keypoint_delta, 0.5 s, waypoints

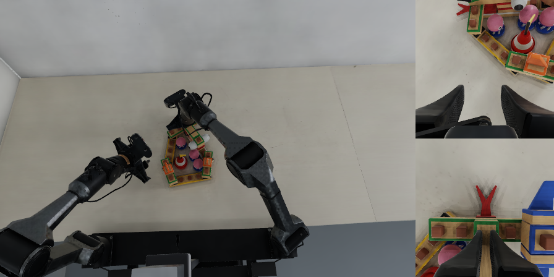R -78 934 474, -14 97 21, 83 0 55, 10. L -218 872 310, 22 85 48, 61 26 -75, 45. Camera 1013, 1 92 40, 100 -1 0

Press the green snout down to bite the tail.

R503474501494500500502500505 L454488442495502501477503497
